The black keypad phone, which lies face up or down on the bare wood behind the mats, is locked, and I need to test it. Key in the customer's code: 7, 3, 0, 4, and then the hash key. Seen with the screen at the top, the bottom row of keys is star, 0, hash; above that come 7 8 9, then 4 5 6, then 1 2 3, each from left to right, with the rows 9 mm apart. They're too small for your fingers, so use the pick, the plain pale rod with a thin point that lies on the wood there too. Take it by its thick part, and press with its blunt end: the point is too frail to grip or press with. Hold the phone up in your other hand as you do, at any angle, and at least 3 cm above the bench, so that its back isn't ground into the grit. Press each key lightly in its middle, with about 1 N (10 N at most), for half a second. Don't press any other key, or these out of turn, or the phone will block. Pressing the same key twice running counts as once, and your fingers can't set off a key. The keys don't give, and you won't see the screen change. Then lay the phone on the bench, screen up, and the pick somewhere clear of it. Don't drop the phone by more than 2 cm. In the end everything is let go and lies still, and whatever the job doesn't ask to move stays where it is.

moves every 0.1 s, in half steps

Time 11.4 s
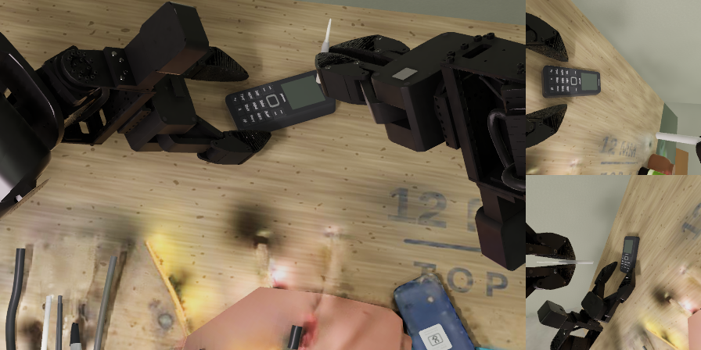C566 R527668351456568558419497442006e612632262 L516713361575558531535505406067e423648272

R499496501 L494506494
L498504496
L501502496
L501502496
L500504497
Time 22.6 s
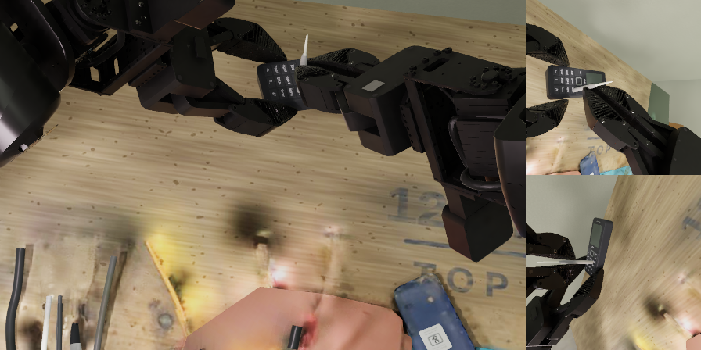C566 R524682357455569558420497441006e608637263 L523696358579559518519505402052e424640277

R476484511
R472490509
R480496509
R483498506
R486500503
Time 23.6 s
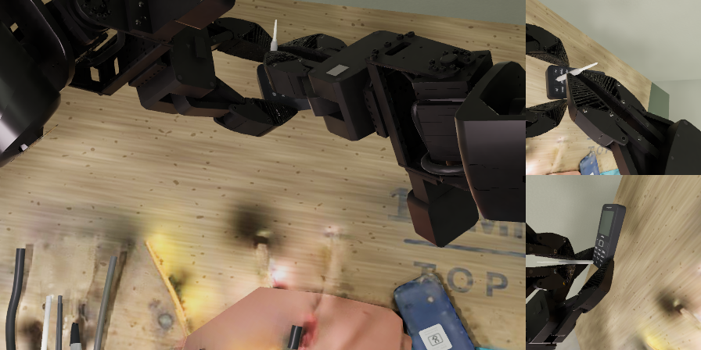C566 R517682359455568558420498441006e603638268 L523696358579559518519505402052e424640277

hold
hold
hold
R501506501
R501510501
R501512499
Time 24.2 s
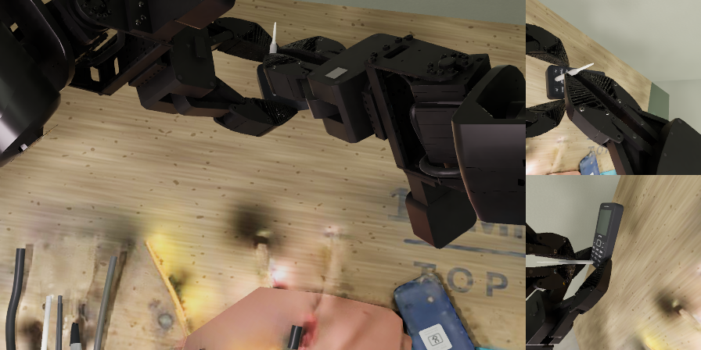C566 R517683359455568558420498441006e603639267 L523696358579559518519505402052e424640277

R501512499
R501506499
R503506497
R503504497
R503504497
R503504497
R503504497
R503494497
R503484497
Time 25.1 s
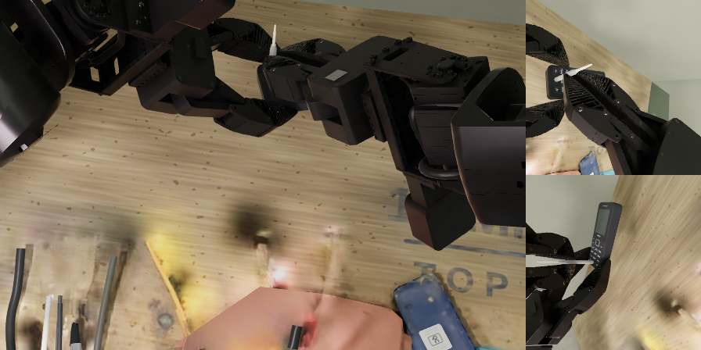C566 R517683359455569557420497441006e603639267 L523696358579559518518505402052e424640277

R507480510
R510480518
R512486519
R510492515
R510494515
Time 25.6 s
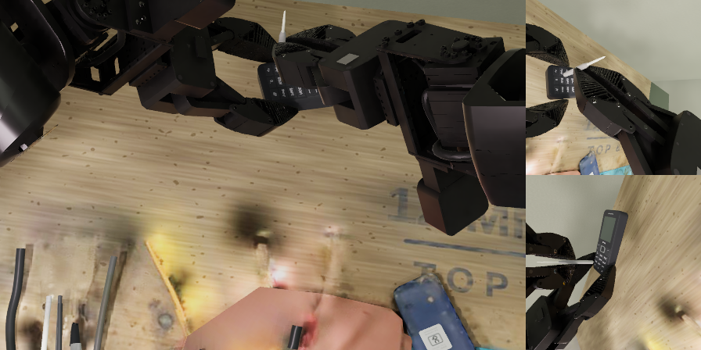C566 R519681362455569557420497440006e603637268 L523696358579559518518505402052e424640277

R510498515
R507496513
R504500507
R502504504
R500504503
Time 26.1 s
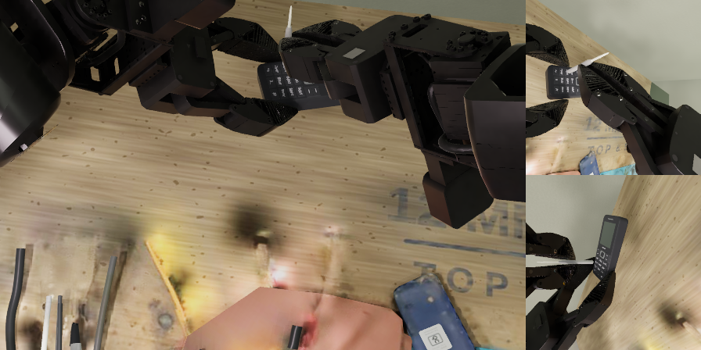C566 R521682363455569558420498441006e603637268 L523696358579559518518505402052e424640277

hold
hold
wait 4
R499502501
R499508501
R499512499
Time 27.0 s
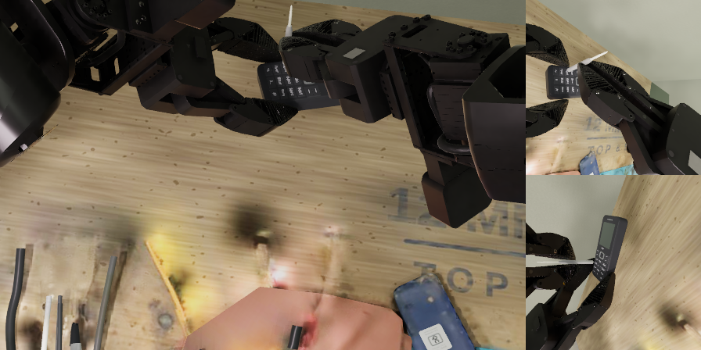C566 R521683364455568558419498441006e603637268 L523696358579559518518505402052e424640277

R498514496
R500508497
R500504497
R500504497
R500504497
R500504497
hold
R500494497
R500484497
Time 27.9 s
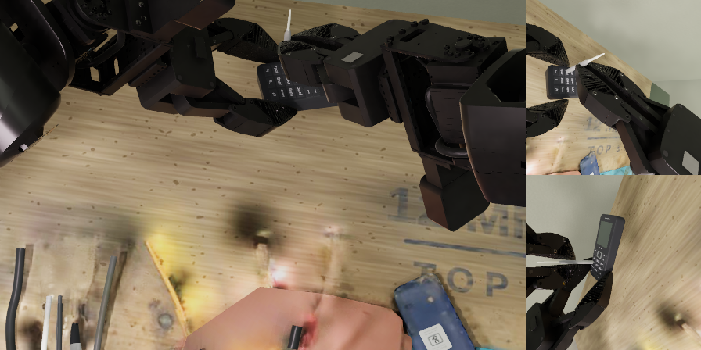C566 R521683363455569558420497441006e603637268 L523696358579559518518505402052e424640277

R494480486
R491480478
R492488476
R494496480
R495496485
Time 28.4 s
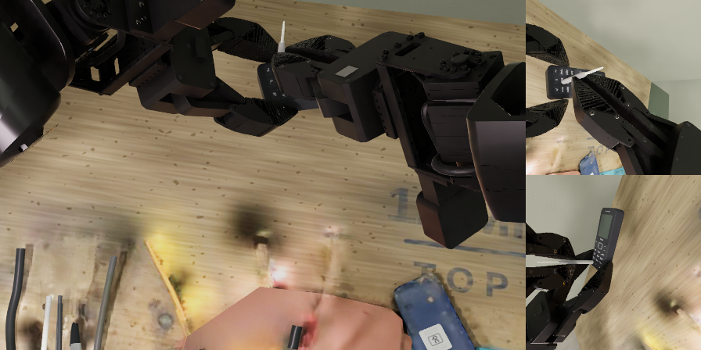C566 R519681358455569557420497441006e604638267 L523696358579559518518505402052e424640277

R497496486
R497496489
R495496490
R498500496
R500504500
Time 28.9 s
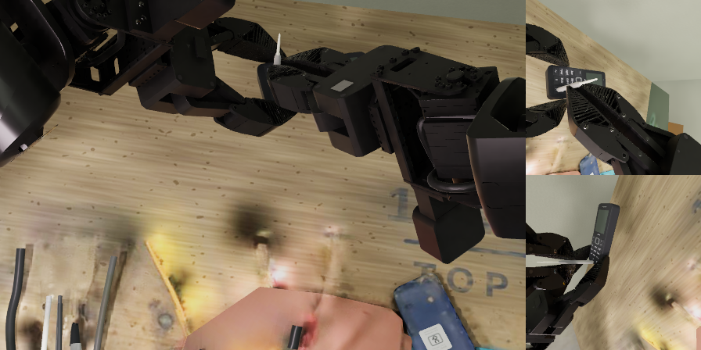C566 R518682356455569558420497441006e605638266 L523696358579559518518505402052e424640277

hold
hold
hold
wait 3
R501504501
R501508501
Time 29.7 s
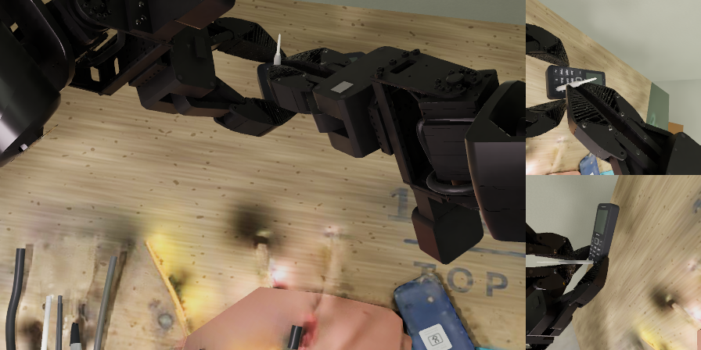C566 R518682356455568558420498441006e605639265 L523696358579559518518505402052e424640277

R500512500
R500512500
R500508500
R501506499
R501504499
R501504499
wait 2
R501494499
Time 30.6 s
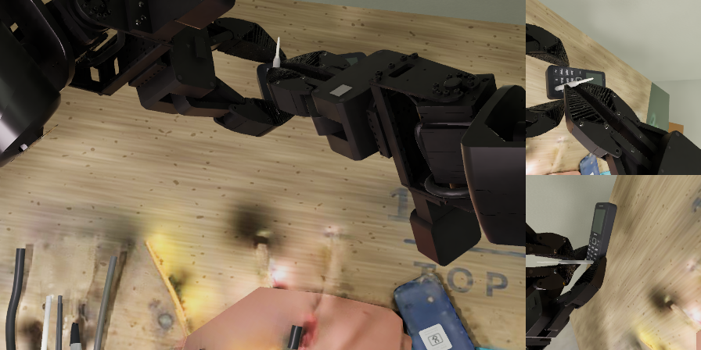C566 R518683356455568558420498441006e605639265 L523696358579559518519505402052e424640277

R501484499
R501480501
R500480506
R500488503
R500492503
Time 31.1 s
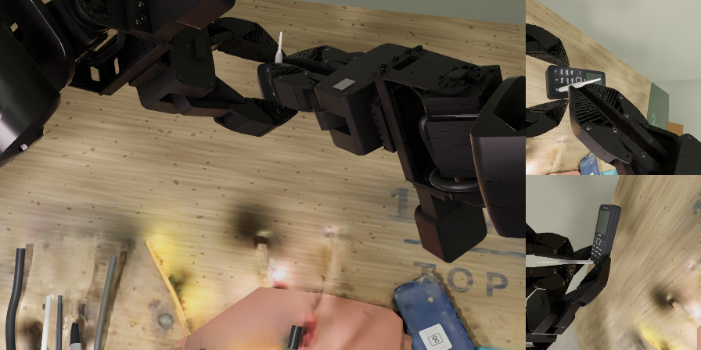C566 R518681356455568558420497441006e605638266 L523696358579559518518505402052e424640277

R499496501
R499496501
R499496501
R499496501
R499496501
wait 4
R518492487498498496500
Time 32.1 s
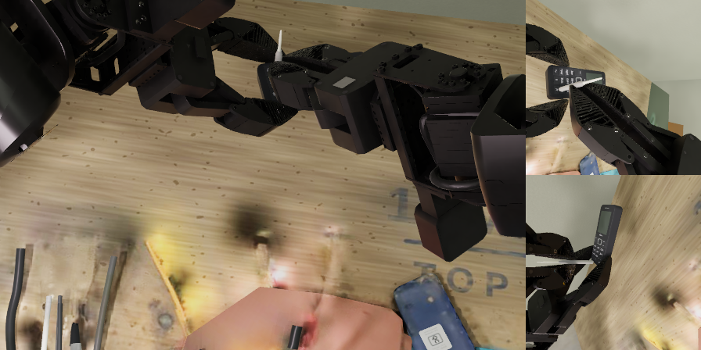C566 R519680355455569557420498440006e605637266 L523696358579559518518505402052e424640277

R537484472497496492500
R559496481495492485500 L499510501
R565518490490488479500 L497520500
R547518497493494485500 L499520499
R547518500494494483500 L498522496499498501500
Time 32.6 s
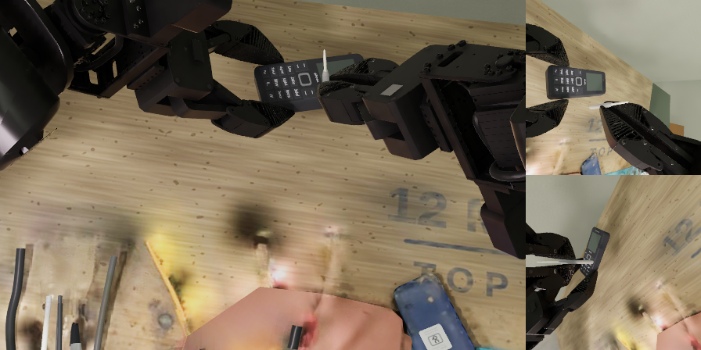C566 R531682351461578549425504434006e609631266 L522698359579559519519505402052e425641276

R559532496488488478500 L499522499
R554526501491490480500 L498522496
R554526501491490480500 L499522499
R562534496488488478500e503456511 L499522499
R557526498491492480500e505456510 L498522496500498500500
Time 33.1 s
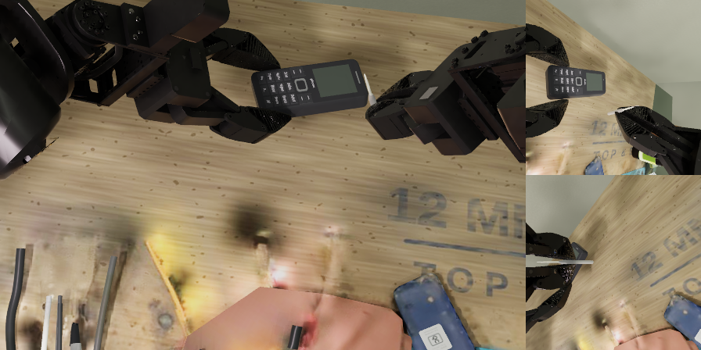C566 R544690350472588537434510426006e609624269 L522702359579559519520506402052e426642276

R558526500491490478500 L498524496
R564532497488486475500 L497524497
R552528497490490479500 L496522499
R545524496488490478500 L498524496499498501500
R548526496485484472500 L500528497
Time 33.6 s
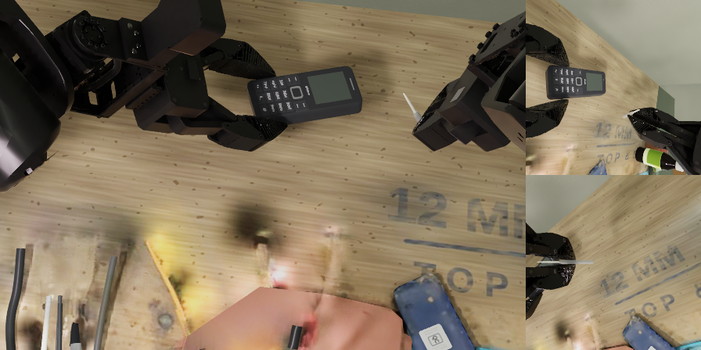C566 R557696349487596525445514418006e606616273 L521707359578559521522506403052e426644275

R545524499485482469500e466452533 L497532497
R540520499484482468500e456450538 L497532497500498500500
R538514500485482466500 L497532497
R535514500485484466500 L497530497
R535516498484484468500 L500528497
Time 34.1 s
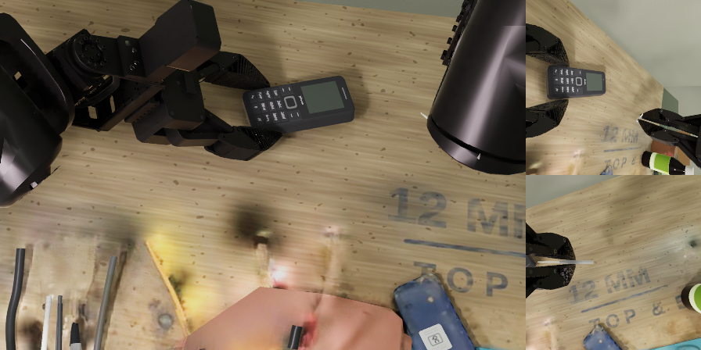C566 R566701348511599510463514408006e594607281 L520713359578558522523506403052e428647274

R535514500484482468500 L500526497
R537514499485482466500 L501522496
R537514499485482466500 L501518496
R538516498484482468500 L501512496
R540516499484482468500 L501508496
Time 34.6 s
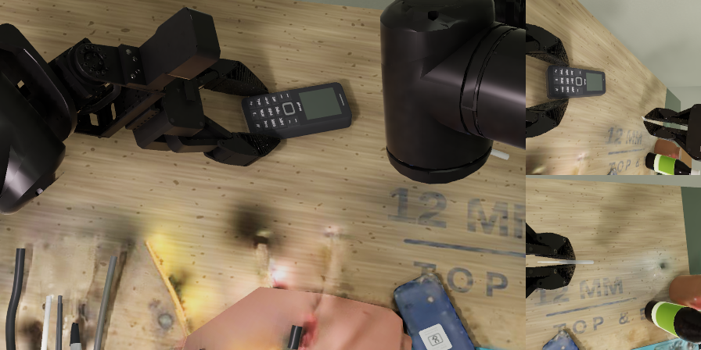C566 R574705348538593500483507402006e579604288 L520716359578558522523506403052e430648274

R535518498485484469500 L501504496
R532520498486486471500 L501504496
R524528498491490480500 L501504496
R514532497495494490500 L498506496
R510528495497498494500 L498506496
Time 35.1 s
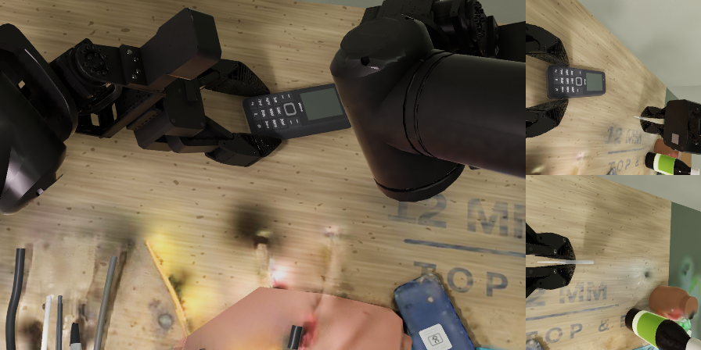C566 R579710348553585498493502400006e570608290 L520716359578558522523506403052e430648274

R506524497 L497506497
R506516500497498497500 L499506499
R504514498 L499506499
R503516497 L500504497
R503516497 L501502496
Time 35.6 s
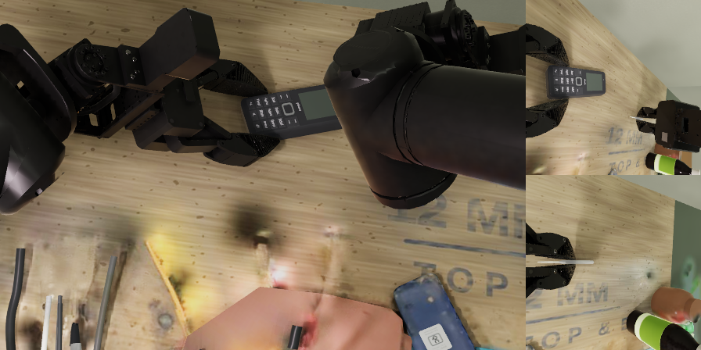C566 R580714348554584497493501400006e568611290 L520716359578558522523506403052e430648274

R501514499 L501504496
R501512501 L500504497
R500508500 L499504499
R500504500 L499506499
L499506499
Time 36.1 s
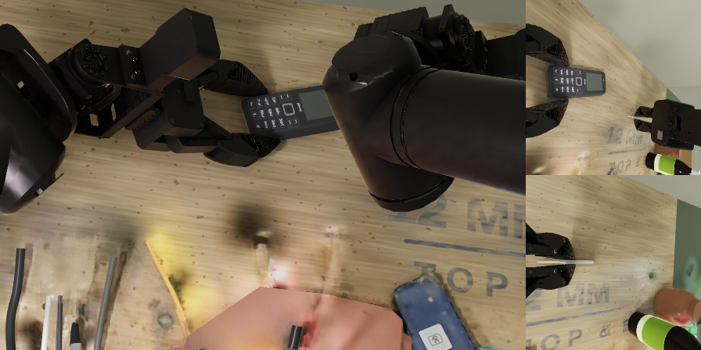C566 R580716348554584497493501400006e568613290 L520716359578558522523506403052e430648274

L500504497
L501502496
L501502496
L500504497
L499506499
L499506499
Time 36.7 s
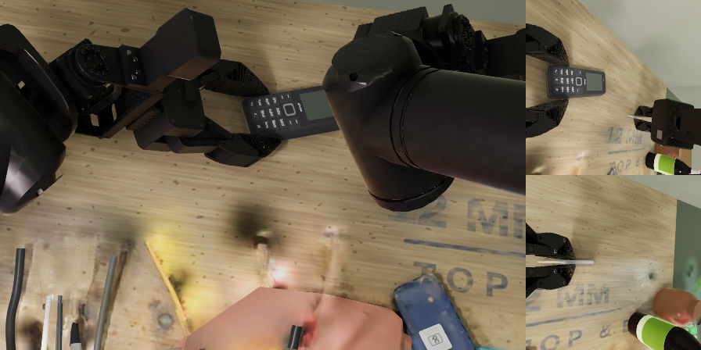C566 R580716348555584497494501400006e568613290 L520716359578558522523506403052e430648274

L500504497
L500504497
L500504497
L500504497
L500504497
R500502497500500500514 L500504497499500501514
R500502497500500500513 L500504497499498501514
R500498500500500500510 L500502497500500500511
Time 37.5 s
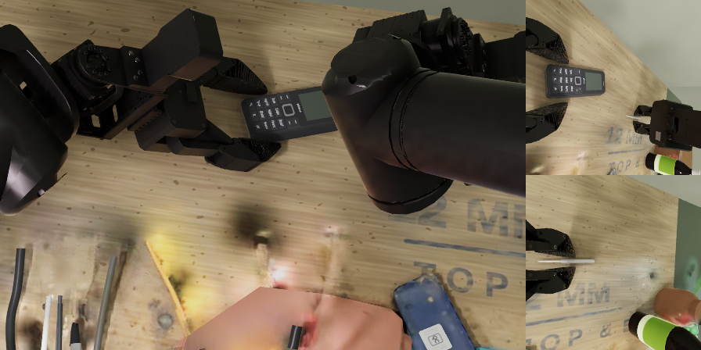C566 R580716347555584497494500400016e568613290 L521716359578559522523506403063e430648274

R501496501
R501496501 L496506499
R501496501 L496506499
R503496503 L497506497
R503484503501500499507 L497482497499500501508
R501470501501502499507 L494458497499500501508
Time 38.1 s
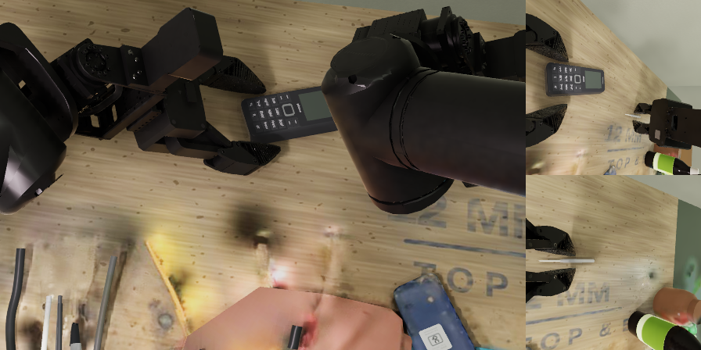C566 R579715347555584497494500400021e568612290 L520714358578559521523505403069e428647274

R500452503501502499507 L490420502503500500507
R500442506 L483402500
R500448506 L489434500
R502460504 L497476503
R501470501 L499506499
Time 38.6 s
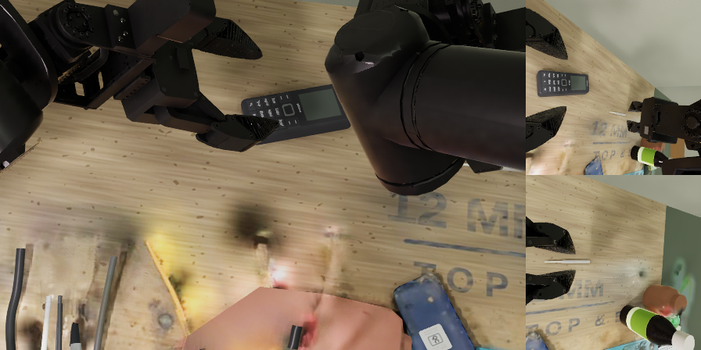C566 R579705347555584497494500400026e569604290 L518700358578558522523506403073e421642275

R501476501 L499506499
R501480501 L499506499
R501482501 L500506497
R503482503 L500506497
R504482501e511492497 L500506497
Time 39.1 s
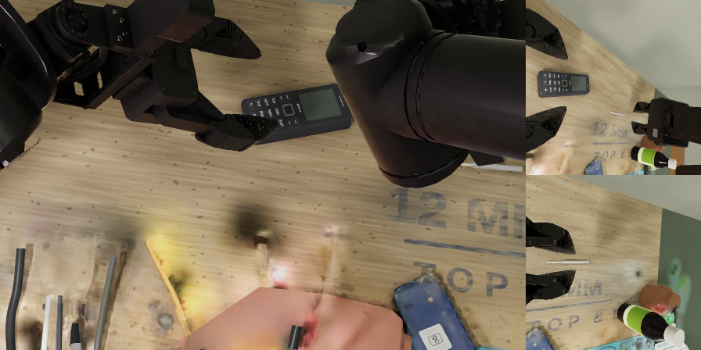C566 R578701347555583497494500400026e569601290 L518700359578559522523506403073e421642275

R504484501e511494497 L500506497
R501490501 L500506497
R500494503 L500504497
R500494503
R501496501
R503496503
R502496504
R502496504
R502496504
R501496501
R501496501
R501496501
R501496501
R501496501
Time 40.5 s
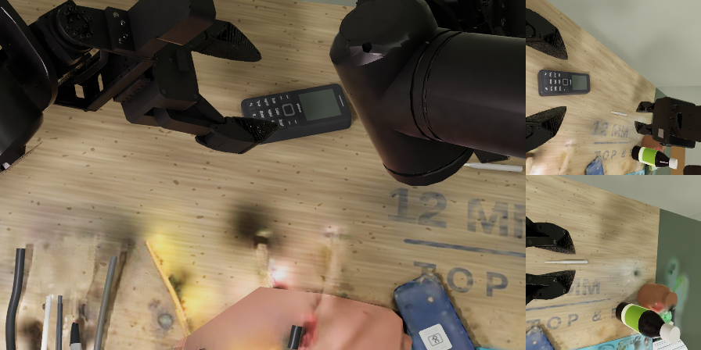C566 R578699347555583497494500400026e571601290 L518700358578559522523506403073e421642275

hold
hold
hold
hold
hold
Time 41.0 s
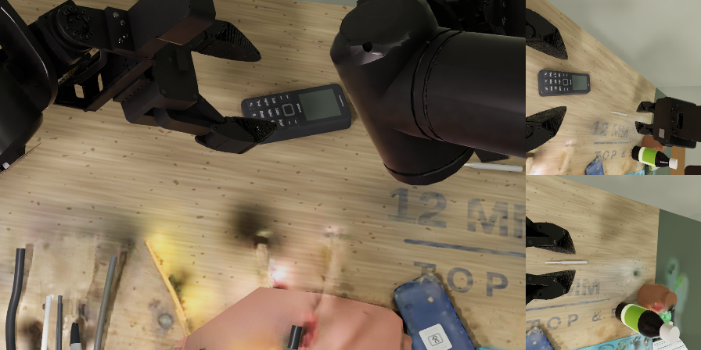C566 R579699348555583497493501400026e571601290 L518700358578559522523506403074e421642275

hold
hold
hold
hold
hold
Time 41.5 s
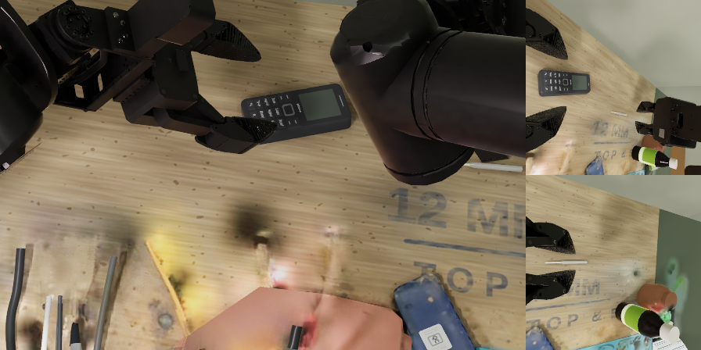C566 R579699348555583497493501400026e571601290 L518700358578559522523506403074e421642275

hold
hold
hold
hold
hold
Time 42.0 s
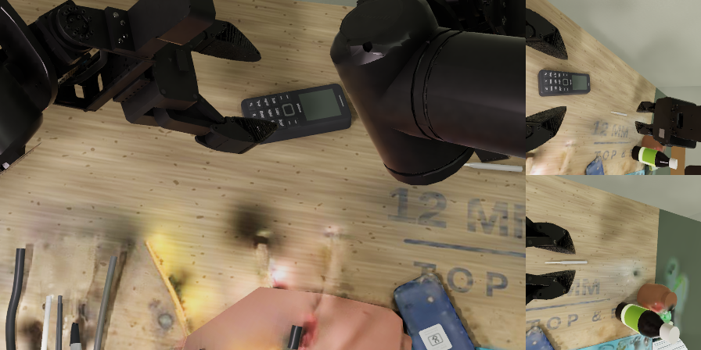C566 R579699348555583497493501400026e571601290 L518700358578559522523506403074e421642275

done
